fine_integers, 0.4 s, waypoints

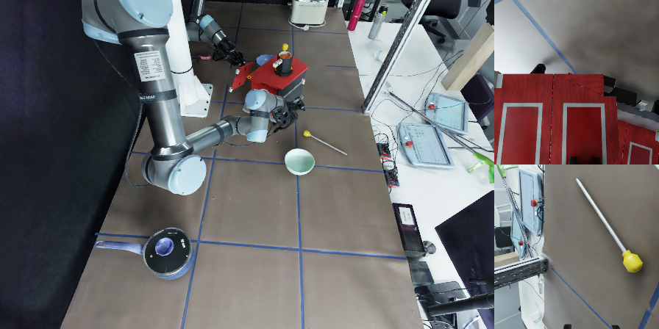R 586 -221 173, 66 46 -59, -62 -9 -78, 39. L 307 99 162, 69 -56 -46, 49 83 -27, 17. Camera 404 -1125 1024, -3 57 -82, 100 7 1
58591,-22140,17260,-18077,12942,-3763,3924,30666,9944,16158,3833,20666,-6067,1665

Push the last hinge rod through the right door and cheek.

58578,-22133,17253,-18074,12943,-3767,3884,33823,4469,16637,5285,18065,-4597,0
